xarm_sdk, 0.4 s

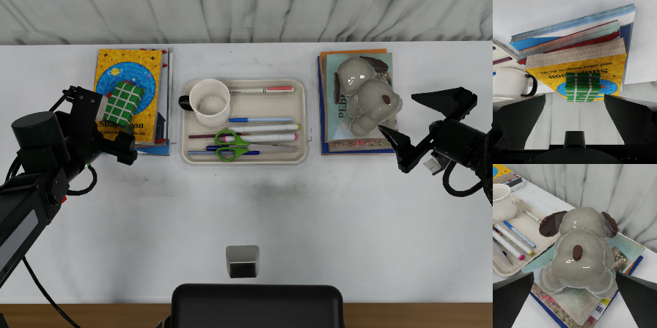R 435 -241 153, 62 58 -53, 69 -73 0, 83. L 424 275 99, 69 -22 -69, 30 95 -1, 75. Camera 156 9 843, 26 2 -97, 2 -100 -1
right.set_servo_cartesian([435.0, -241.4, 153.3, 180.0, -58.1, 43.5])
right.set_gripper_position(840)
left.set_servo_cartesian([424.4, 274.9, 98.8, -179.4, 46.5, 163.2])
left.set_gripper_position(764)

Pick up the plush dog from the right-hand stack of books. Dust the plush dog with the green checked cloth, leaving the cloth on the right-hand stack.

right.set_servo_cartesian([435.1, -241.1, 153.3, 180.5, -58.3, 43.1])
right.set_gripper_position(850)
left.set_servo_cartesian([430.0, 279.3, 99.0, -177.8, 49.6, 165.8])
left.set_gripper_position(774)
